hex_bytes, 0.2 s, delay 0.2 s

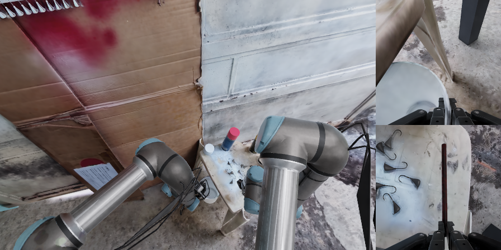R 259 1127 283, 1 100 -2, 61 -3 -79, 7. L 26 1297 307, 45 83 -34, -69 8 -72, 10. Camera 1663, -5 82 57, 100 6 0

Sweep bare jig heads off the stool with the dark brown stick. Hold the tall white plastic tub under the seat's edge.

82F7D788880D80978DFFA7FC8007FD800800800FFB
